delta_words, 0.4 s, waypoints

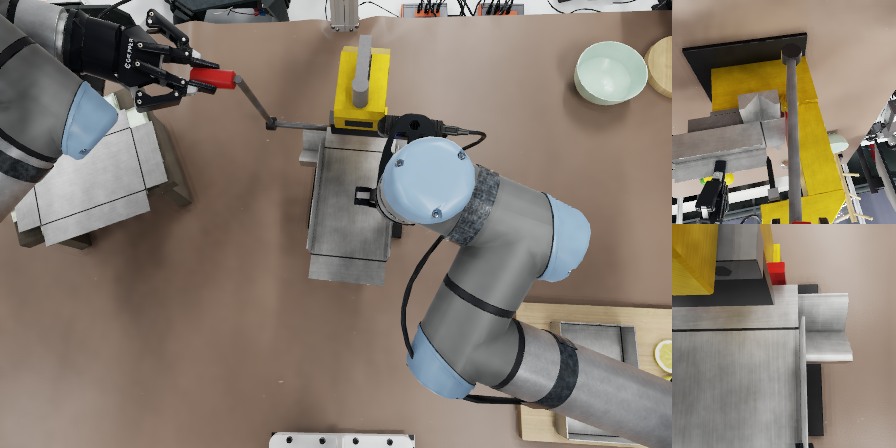R 58 655 191, -2 98 21, 99 5 -11, 3. L -207 514 338, 88 48 -2, 12 -17 98, 28. Camera 833, -5 97 23, 100 5 0

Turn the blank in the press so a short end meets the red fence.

R down 1 away 4 ccw 1 close 3 L right 0 tipaway 0 open 1
